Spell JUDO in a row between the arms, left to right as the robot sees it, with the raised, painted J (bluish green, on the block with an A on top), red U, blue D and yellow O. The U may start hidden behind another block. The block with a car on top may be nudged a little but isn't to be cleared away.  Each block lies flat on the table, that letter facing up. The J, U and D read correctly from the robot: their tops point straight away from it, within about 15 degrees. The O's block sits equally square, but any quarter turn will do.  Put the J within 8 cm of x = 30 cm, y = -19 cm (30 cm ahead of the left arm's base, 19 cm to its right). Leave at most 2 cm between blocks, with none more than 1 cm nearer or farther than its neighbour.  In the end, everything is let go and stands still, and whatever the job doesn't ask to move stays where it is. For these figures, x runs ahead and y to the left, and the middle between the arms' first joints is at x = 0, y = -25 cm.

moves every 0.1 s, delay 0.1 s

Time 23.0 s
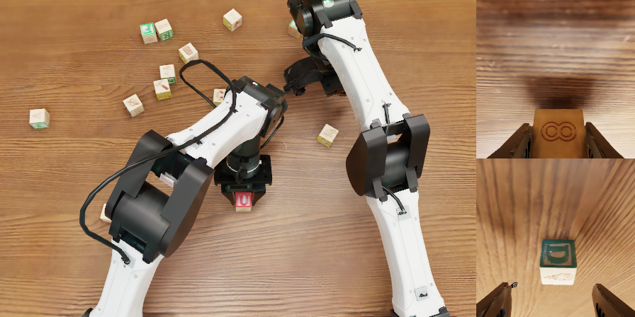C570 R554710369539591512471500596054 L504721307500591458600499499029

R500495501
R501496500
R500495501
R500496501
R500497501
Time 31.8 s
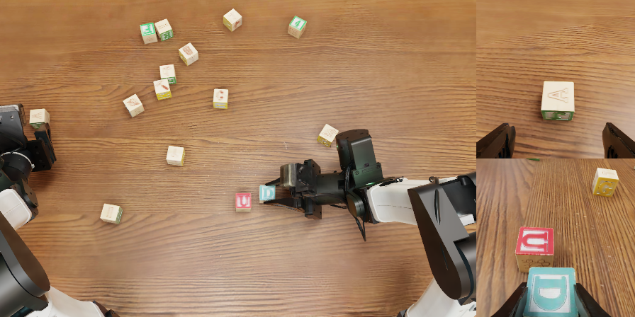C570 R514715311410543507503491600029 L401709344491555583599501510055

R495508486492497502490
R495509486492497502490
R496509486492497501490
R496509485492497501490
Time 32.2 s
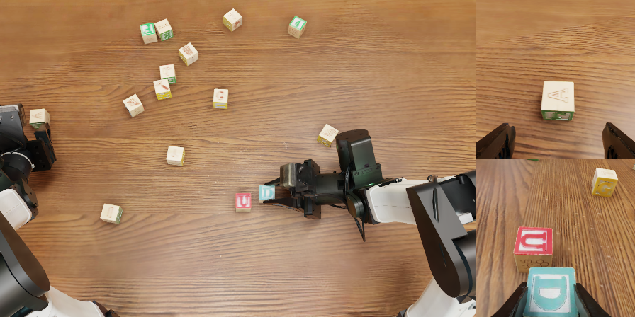C570 R514715311410542507503490599029 L401709344491555583599501510055

R496509485492497501490
R496507487493497501490
R498503493495498501490
R499501496
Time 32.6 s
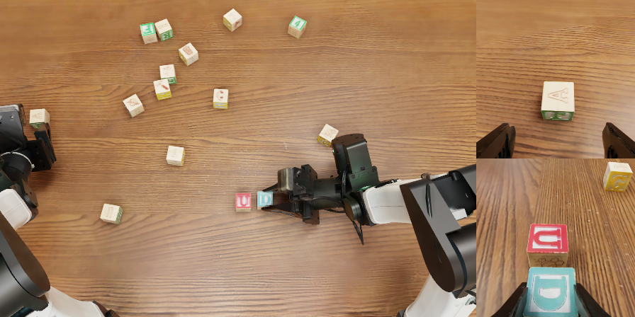C570 R513717308409542503501496600029 L401708344491555583599501510055

hold
hold
hold
hold
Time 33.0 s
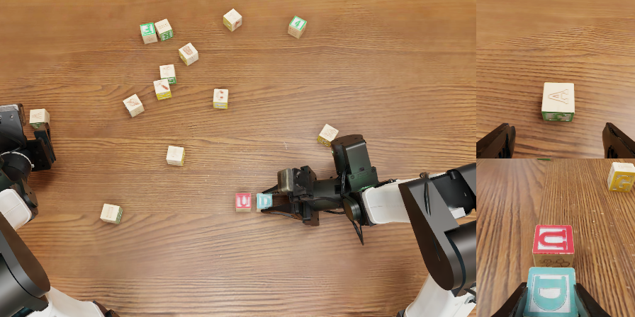C570 R513717307409541502501497600029 L400708344491554583599501510055

R500500501501500500532 L499502502
R500500501501500500532 L499505504501501500500
R500500501501500500525 L498513512
L498525517
R497489509504500501500 L500536517496501497500
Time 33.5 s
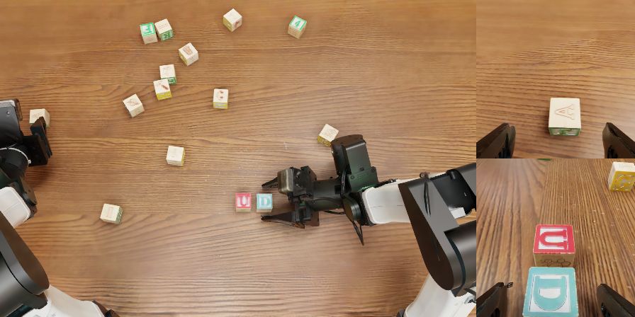C570 R513717307409541502501498600060 L398706347489550586599504510055

R494478516508500503500 L503539516495500496500
R494472516509500503500 L502532513496500497500
R495466515509500503500 L501527510496499497500
R496465511506500502500 L501523504496499497500
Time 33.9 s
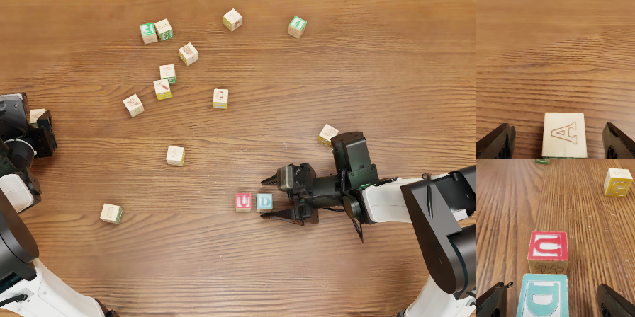C570 R513715309409541502501496600060 L398713353491551586600503509055

R497465508505500502500 L502520502497499498500
R495466512506501502500 L503518499497499498500
R494467516507503502500 L504518498496499497500
R489475526504507501500 L504518497496499497500
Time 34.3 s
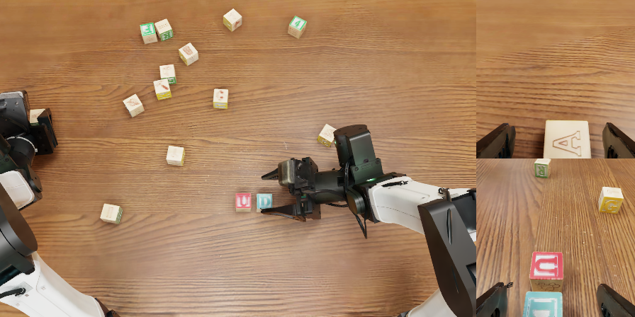C570 R512708309409541503501495600060 L398714355490551586600503509055

R486483533500512500500 L503518497496499497500
R483484543500516499500 L503515497497500498500
R483486547498519498500 L502509498
R486488544497518498500 L501504499
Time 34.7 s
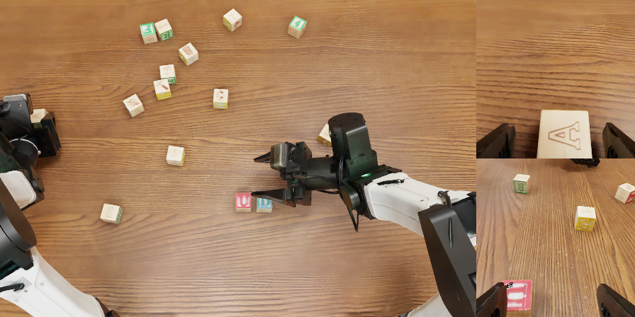C570 R508703317409539511508492599060 L398718354491553584600502510055

R486488546498519498494 L501502499499500500460
R485487549499521498494 L501502499499500500460
R485488546500520499500 L501501499500500500467
R485488548500520499500 L501501499500500500471
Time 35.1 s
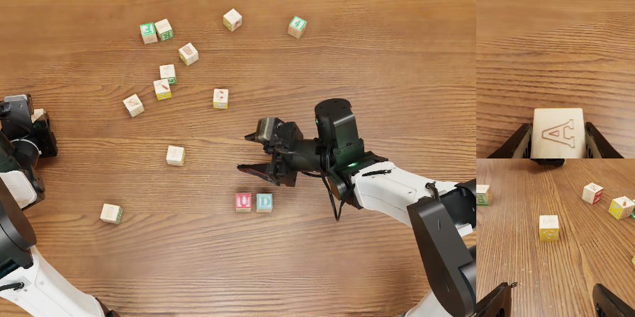C570 R503700328412541523523495597054 L398718354491553584599502510029

R486489551500521499500 L501502499499500500471
R487488548501520499500 L501502499499500500471
R487489550501521499500 L500489500501500501490
R486491552500522499500 L499477502503500502490
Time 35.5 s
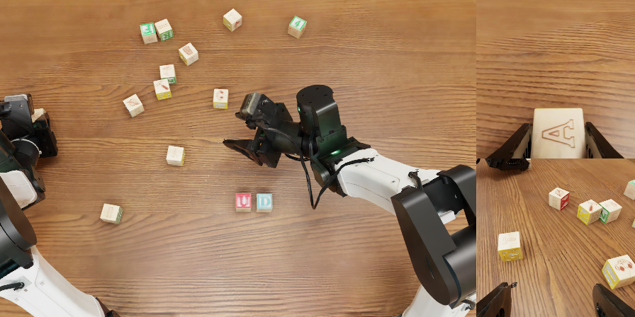C570 R498699339417543535538497593054 L399718354491553584599502510029

R489492546500520499500 L498473502504500502490
R490493546500521499500 L499466502504500502490
R489494549501522499500 L500462501503501502490
R490493546501520499500 L499463502503501502490
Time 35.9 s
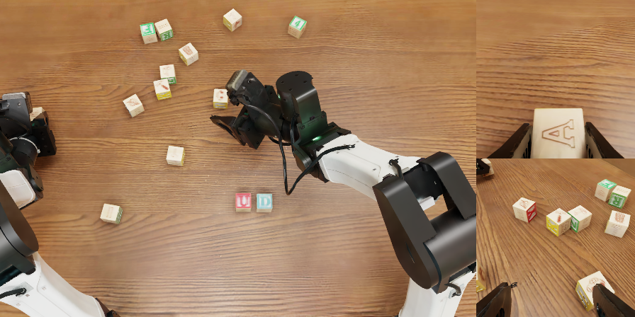C570 R492699351424545547552497586054 L399715354491554584600501510029

R490496546501520499500 L501466502501504502490
R489497549502521500500 L503470502499507502490
R487498551502521500500 L504470502499509503490
R488504549501520499500 L506470502499513504490
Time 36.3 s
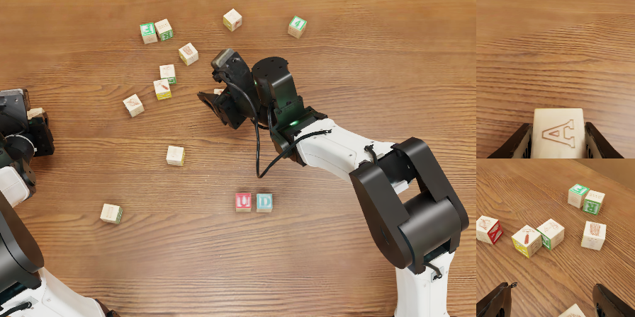C570 R487700363432546558564498577054 L401712352495560580600499508029

R489505549501520499500 L508472501498516504490
R491504546502519500500 L509474502499516505490
R494504539502517500500 L510480501497519504490
R496504533502514500500 L512487498494521503490
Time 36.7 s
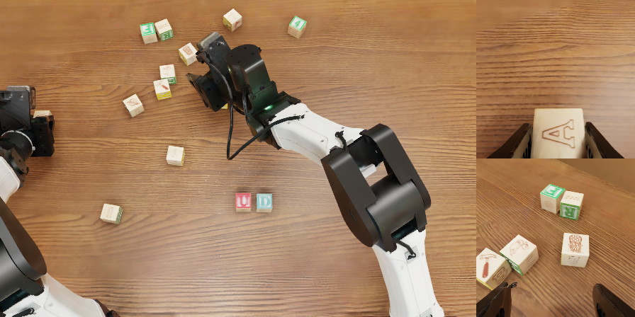C570 R482706375442548566574498567054 L405712350506569572600497495029

R499502524502511500500 L513485498494523505490
R502499517502508500500 L513485498494525506490
R504495512503506500500 L514487498493526507490
R503492511503505500500 L514489498493527507490
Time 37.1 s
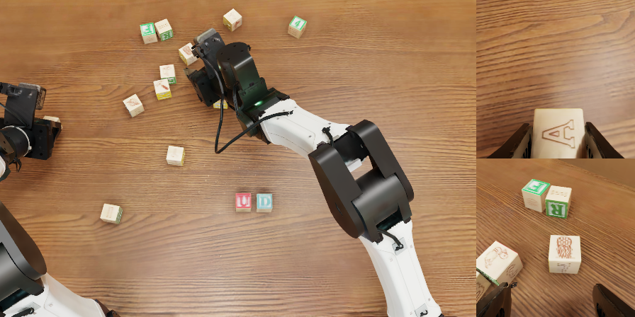C570 R481710379447550568578498562054 L410711346519579558597495476029

R502491511503505500500 L515490499494527508490
R502490511504505500500 L515492499494527509490
R502490511504505500500 L513493498494526510490
R502491510503504500500 L512495497493525511490
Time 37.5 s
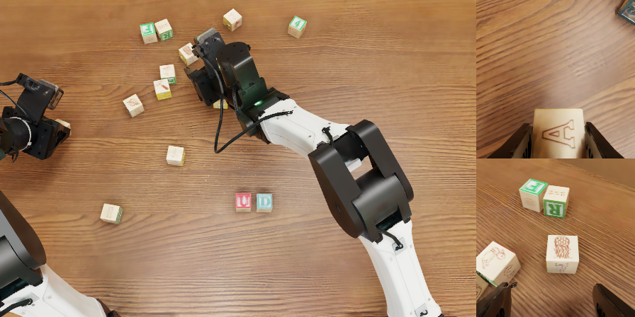C570 R481710379448550569579498561054 L416709342528586541588494453029

R501492508503503501500 L511496496493525512490
R501495505 L511496495493525512490
R501499503 L510497494493524512490
R501499502 L510498494493524512490
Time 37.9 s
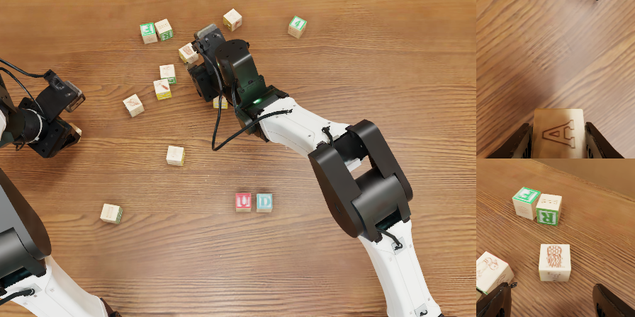C570 R481708381450548572581497559054 L422709339528593524574495433029

R500498501 L510498494493524513490
R500498501 L509498494493524514490
L510496489494524514490
L511495484494523514490
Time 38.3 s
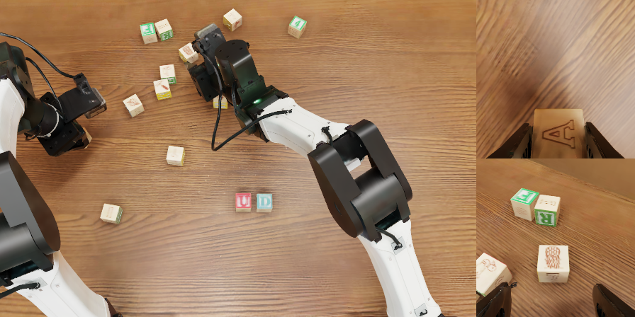C570 R481708381450548572581497559054 L427710336520597510556497417029

L511495484494523515490
L511494485495523515490
L510493486497523516490
L508493487498523516490
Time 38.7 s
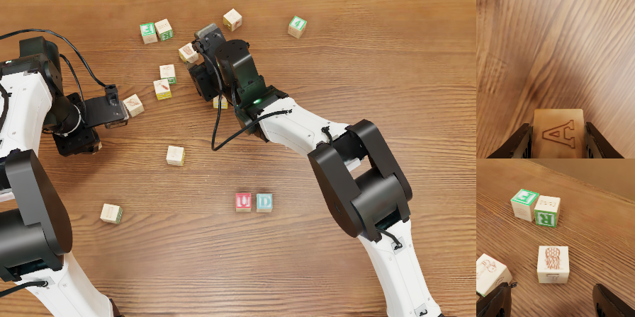C570 R481708382450548572581497559054 L432711333507600500536498407029

L508493487498523517490
L508494486498522517490
L508495486499522517490
L507495487500522517490
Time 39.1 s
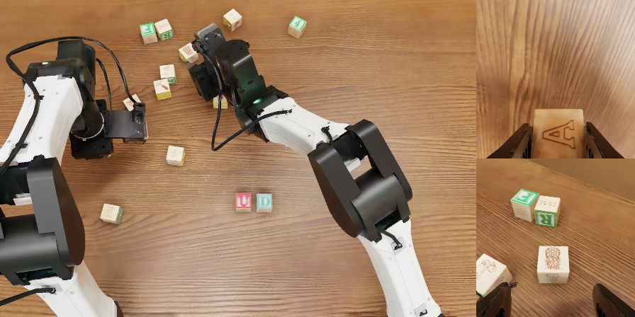C570 R481708382450548572581497559054 L436711330491600497513498401029

L506495487501522517490
L506495487501522518490
L506495486502522518490
L506496487502522518490
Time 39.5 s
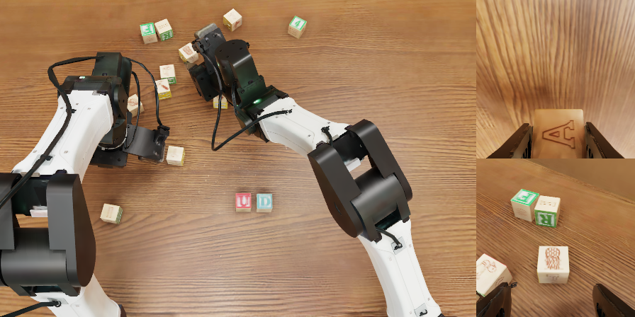C570 R481708382450548572581497559054 L441713327476597503490500401029

L506496487503521518490
L506497487503521518490
L505499486503520517490
L504500486502520517490
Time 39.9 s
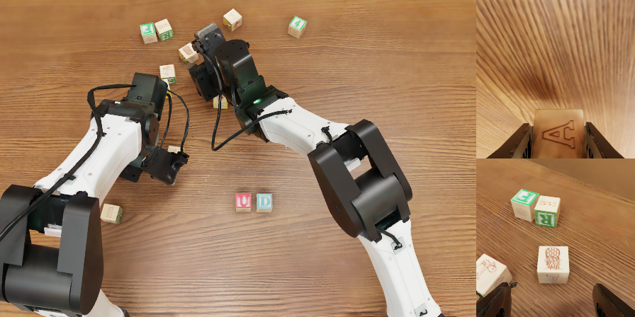C570 R481708382450548572581497559054 L445714325463592515467501406029

L500504488501515514490
L497507491499510511490
L495507493499507508490
L495507494499505506490
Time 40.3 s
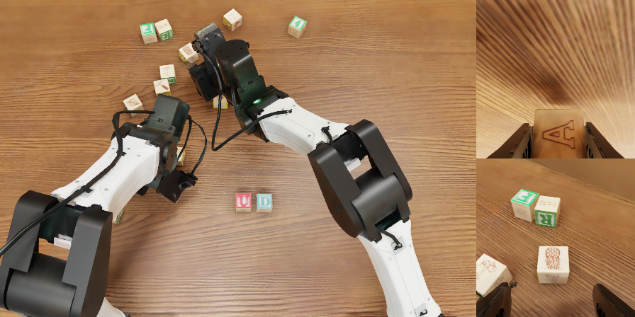C570 R481708382450548572581497559054 L447717323455586523453500412029

L496509493498503505490
L496510495498502504490
L496511495498502503490
L496509494497501502490
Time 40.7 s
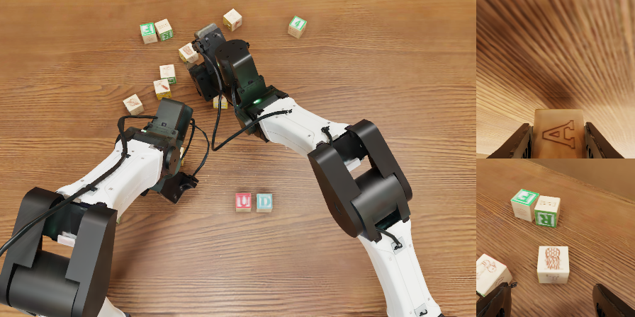C570 R481708382450548572581497559054 L448719324454585526451500413029

L496506494497501502490
L497504497498501502490
L497503497
L497502497
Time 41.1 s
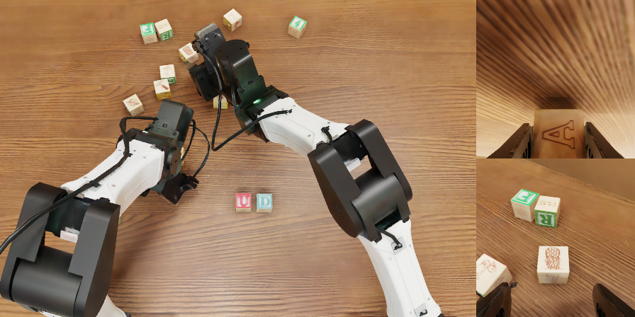C570 R481708382450548572581497559054 L447720324454585526450500413029

L497501497
L497501497
L497501497
L497501497
L497501497499501501531
L498501497499500501531
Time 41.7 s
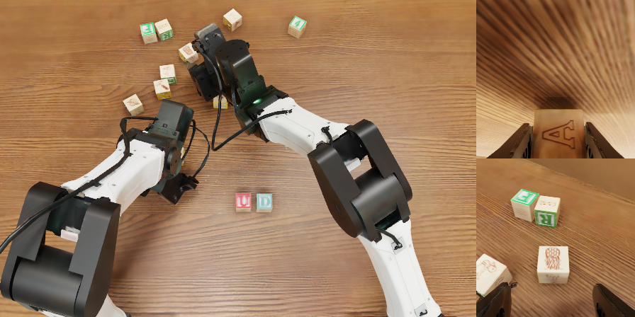C570 R481708382450548572581497559054 L447720324453585526450499413032

L498501496499500501525
L498502496
L499502497
hold
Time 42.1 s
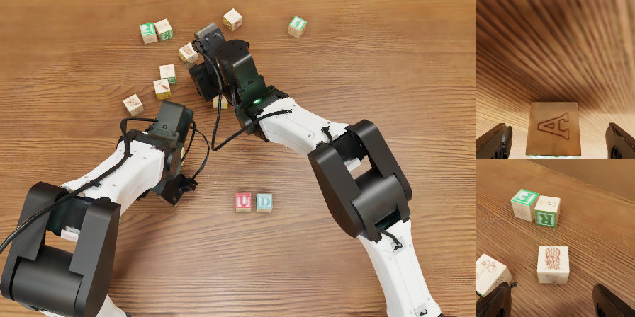C570 R481708382450548572581497559054 L447721324453584526450498414059

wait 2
R498500502
R496500504 L500499500
R491504512 L500500500
R487512518
R486524519
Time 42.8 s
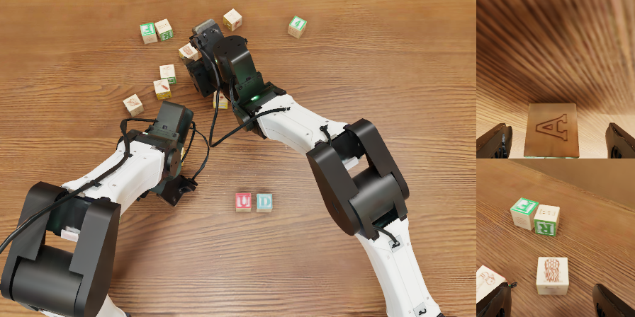C570 R479707384449546573581496558054 L447721324453584526450498414059

R487531518
R491529512
R494522507
R497513503
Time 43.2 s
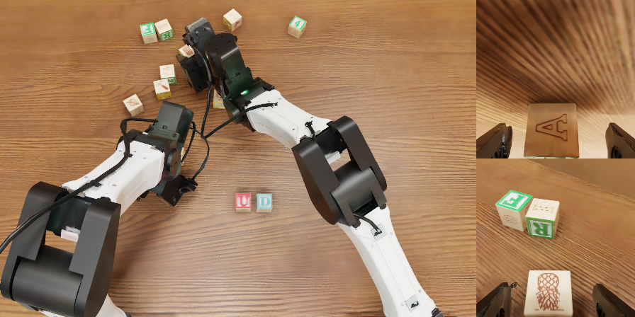C570 R476715390450547573581497558054 L447721324453584526450498414059

R498507501
R499504500
R499503500
R499503500
R499503500
R499503500500500500460
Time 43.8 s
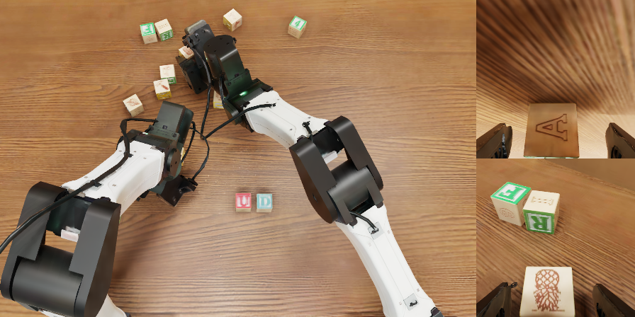C570 R476717390450547572581497558054 L447721324453584526450498414059

R499503500500500500460
R499503500500500500467
R499502500500500500471
R501492497499500500471
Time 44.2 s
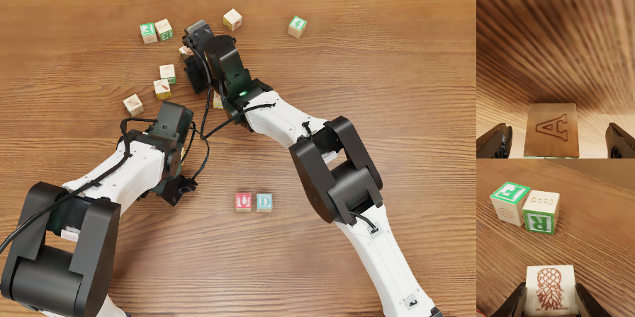C570 R476717391450547573581497558030 L447721324453584526450498414059

R502482495499500499471
R503467494500500500490
R503453494
R502447495
R509442488500501500490
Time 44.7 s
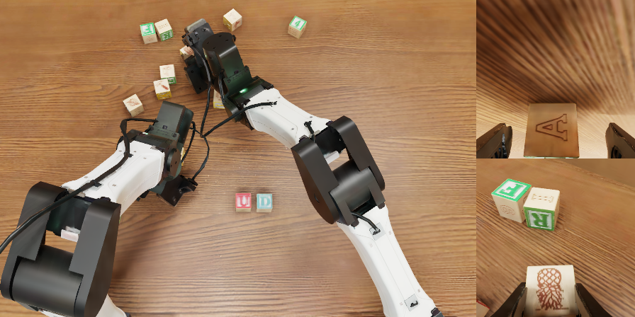C570 R476716390451550571581497559030 L447721324453584526450498414059

R517442480497502498490
R517451481497503498490
R522461478495504497490
R528476472491505494490
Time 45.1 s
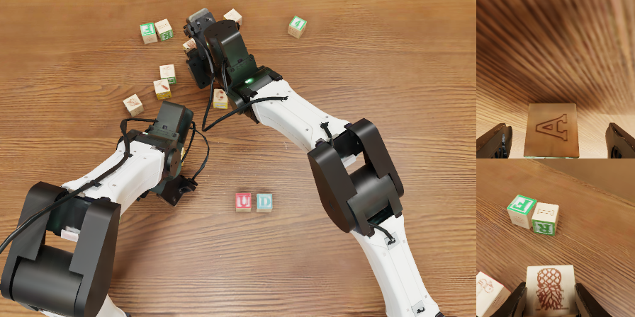C570 R480704385453555569581497558030 L447721324453584526450498414059

R532484468489505492490
R533481469490505492490
R534477469490506492490
R533476471491506493490
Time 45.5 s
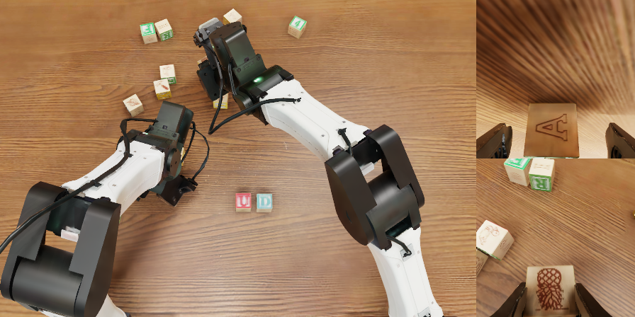C570 R488705374462571559583497556030 L447721324453584526450498414059

R533477471491506493490
R535480469490506493490
R534482470490506493490
R535483470490506493490 L501491505503500499500
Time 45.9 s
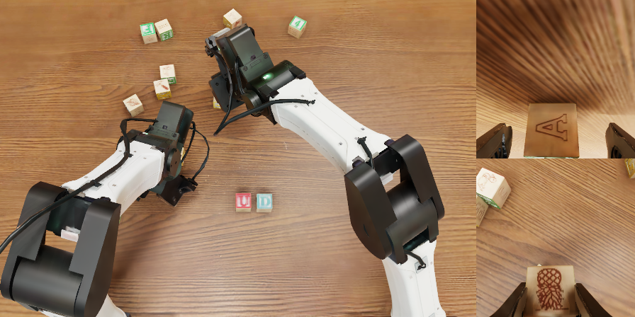C570 R496703364472583548584497554030 L447721324453584526450498414059

R537483469489506493490 L503482510505500498500
R537484471490507493490 L504476514507500498500
R538484472490507494490 L504471515508500498500
R540486471489507493490 L504469515508500498500
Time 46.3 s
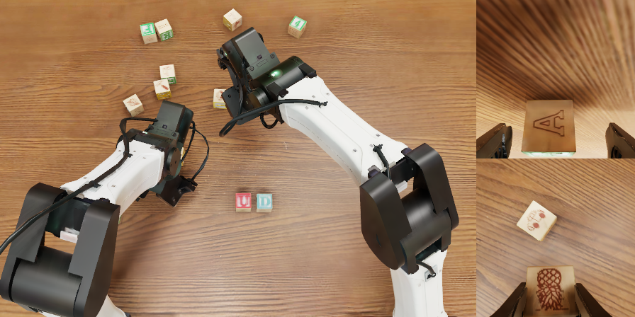C570 R504702353481592535586498551030 L447719324453584525450498414059

R539487470489507493490 L503470512507500498500
R538488470489507494490 L503470510506499498500
R538489468488507494490 L503469509506499498500
R538490469488506494490 L503470510506498498500
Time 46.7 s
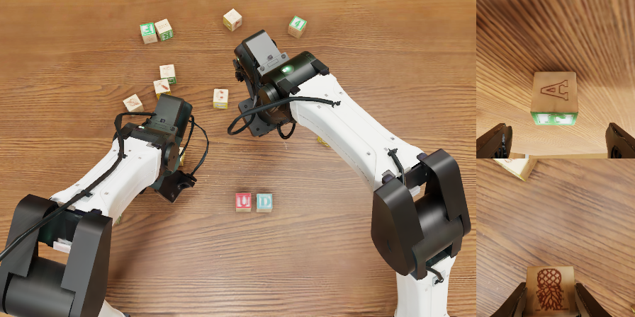C570 R514702343492598520588497547030 L447714324453584526450498414059

R537492468488506494490 L503476510504494496500
R537493466487506494490 L502483508502490495500
R535494466488506495490 L503489508502488494500
R534494466488506496490 L503494508502485493500
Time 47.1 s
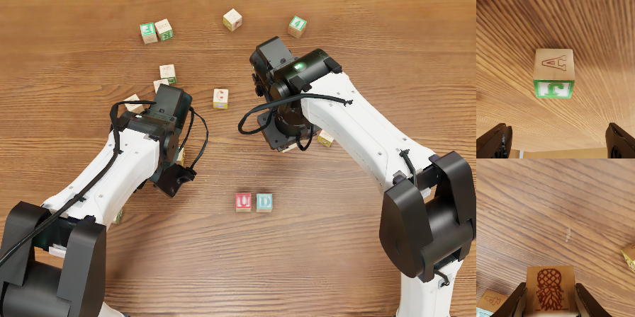C570 R524703333502600504590496544030 L447709324452585522454497411059

R535495464487506495490 L503496506501483492500
R534496464486506495490 L503494508503483492500
R534498465486506496490 L504494508504482491500
R535499463486506496490 L504494507504481491500
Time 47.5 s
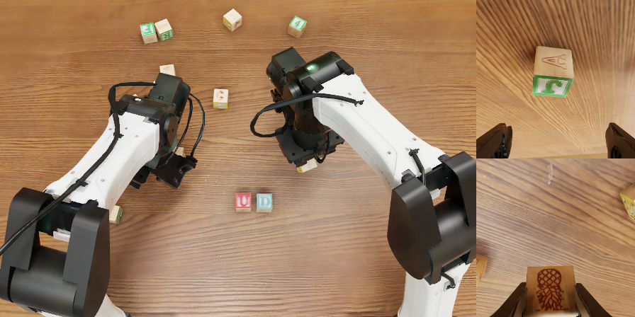C570 R533704323509599488592497540030 L447708323453587513468496405059

R533498464486506496490 L503495507503482491500
R532500463485505496490 L504495508503481491495
R531503463484504496490 L504495507504481490495
R529504466485504496490 L504495507504482491500
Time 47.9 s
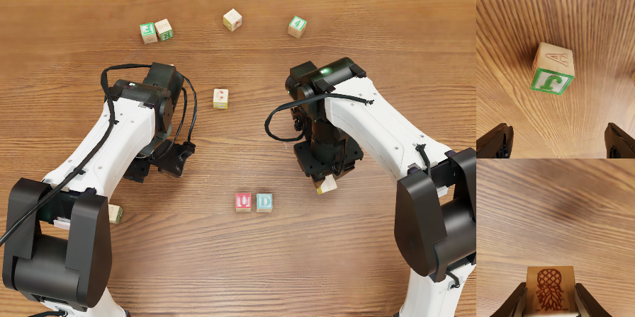C570 R543707313513595471594497535030 L447707323457590504485497401056

R528509467486504497490 L504494506504481491500
R529515466485504497490 L504494507504479490500
R524513470487503498490 L505496507504482491500
R516516481492501499490 L505495507504481491500
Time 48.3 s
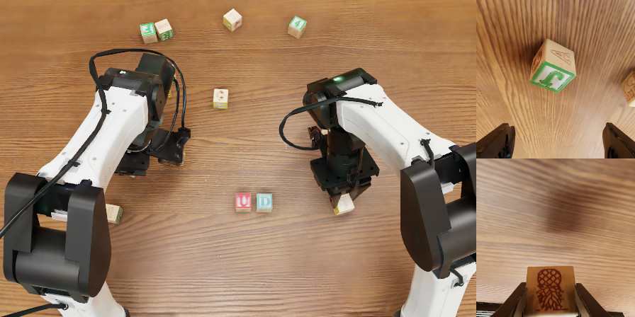C570 R551710305516589457595498530030 L447706323462593497503498400055

R509520488495500500490 L505495506504479490500
R506521491497500500490 L504494507505476489500
R506518492497501500490 L504493507506474489500
R505510494 L505487508509474488500
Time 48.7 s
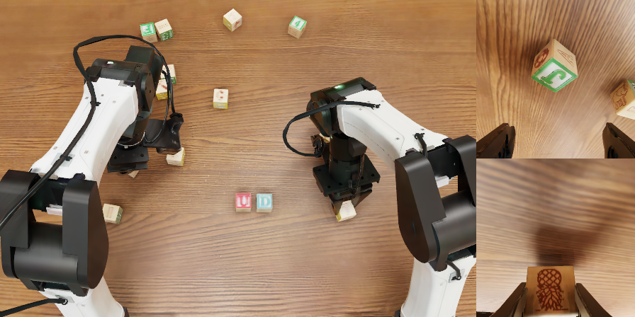C570 R552717304516588456595498530030 L447705324470595492523499403055

R505505494498500501490 L506482509511474488500
R505502494 L506486505511473489500
R506500493 L506489502510473489500
R506500493 L505488502510473489500
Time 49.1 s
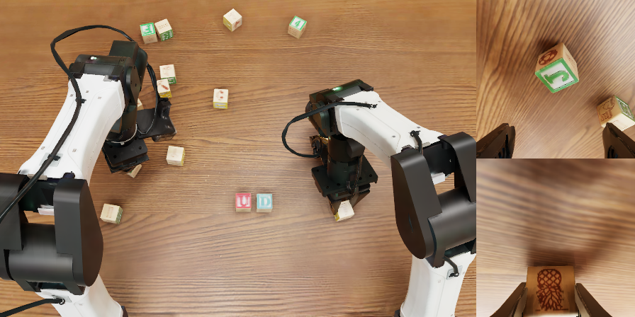C570 R552719305516588456595498530030 L447704324481598490547501412055

R506500493 L505489501510473489500
R506500493 L505497501509474490500
R506500493 L506504501508475491500
R505500493 L505504500506481492500
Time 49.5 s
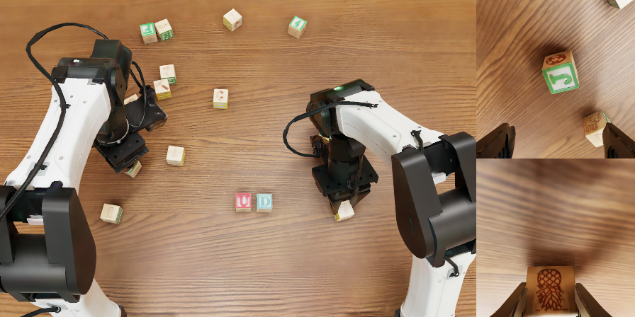C570 R552719305515588456595499530030 L447703325490599494568502427055

R505500493498501499531 L505503499505484493500
R506500493498501499531 L504502501506486494500
R505500493498501499525 L503501501506487495500
R504499495 L503501500505488495500
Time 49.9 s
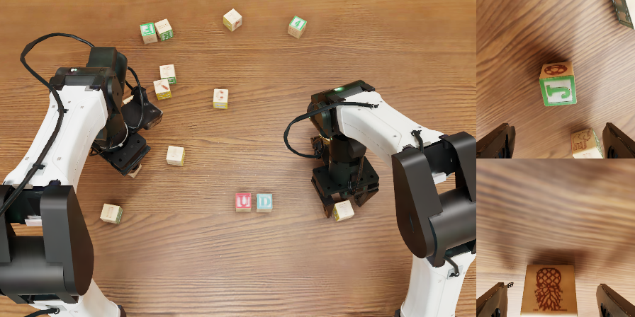C570 R552719304515588455595499530059 L448707325495600495579501438055

R502498498 L503498501504490496500
R501498499 L503499501504492496500
L502500501504493497500
L502499500503495497500
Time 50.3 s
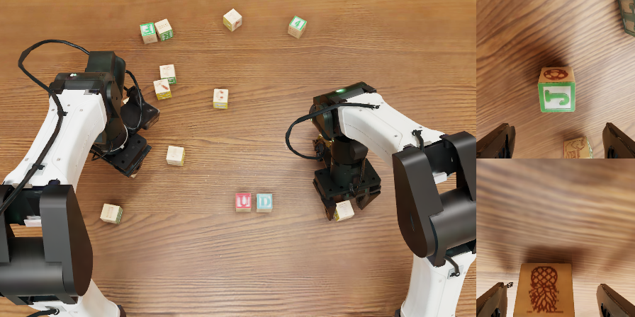C570 R553719303515587454596499529060 L448709325497600496584500446055

R500498500 L502496501503497497500
R500498500 L502495502503498498500
R500498501 L502495502503498498500
R499498501 L502495502503499498500
